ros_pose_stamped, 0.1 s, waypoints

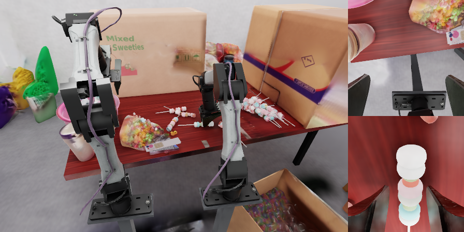R 410 -202 23, 0 -22 -98, -100 2 -1, 43. L 272 232 309, 47 0 -89, -2 -100 -1, 87. Camera -377 59 637, 81 -10 -58, -12 -99 0
right_pose: {position: {x: 0.4103, y: -0.2020, z: 0.0228}, orientation: {x: 0.694, y: -0.712, z: 0.081, w: 0.076}}
right_gripper: {position: 0.0426}
left_pose: {position: {x: 0.2722, y: 0.2320, z: 0.3093}, orientation: {x: -0.971, y: 0.010, z: -0.240, w: 0.001}}
left_gripper: {position: 0.0870}

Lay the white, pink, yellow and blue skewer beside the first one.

right_pose: {position: {x: 0.4072, y: -0.1986, z: 0.0158}, orientation: {x: 0.690, y: -0.717, z: 0.068, w: 0.075}}
right_gripper: {position: 0.0431}
left_pose: {position: {x: 0.2721, y: 0.2319, z: 0.3094}, orientation: {x: -0.971, y: 0.010, z: -0.240, w: 0.001}}
